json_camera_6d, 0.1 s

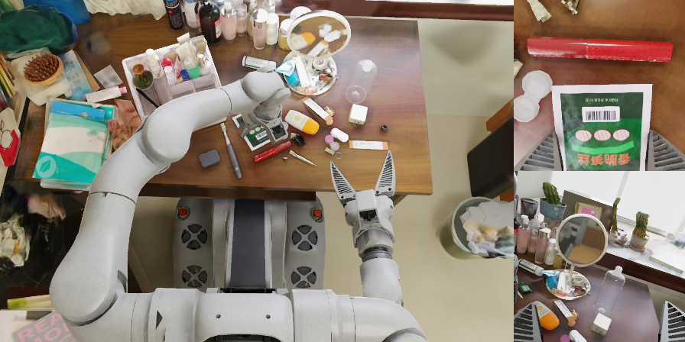R 241 -22 1101, 1 -78 63, 95 -18 -24, 119. L -1 -132 1411, -10 17 98, -87 46 -17, 88. Camera 1306, 1 -32 -95
{"right": {"position": [0.241, -0.022, 1.101], "rotation": [-0.302, -0.599, -0.741, 0.953, -0.181, -0.242], "gripper": 0.119}, "left": {"position": [-0.001, -0.132, 1.411], "rotation": [0.482, 0.870, -0.104, -0.871, 0.462, -0.168], "gripper": 0.088}}

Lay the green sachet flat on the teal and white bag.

{"right": {"position": [0.241, -0.022, 1.101], "rotation": [-0.302, -0.599, -0.741, 0.953, -0.181, -0.242], "gripper": 0.119}, "left": {"position": [-0.002, -0.134, 1.403], "rotation": [0.481, 0.871, -0.106, -0.872, 0.461, -0.168], "gripper": 0.087}}
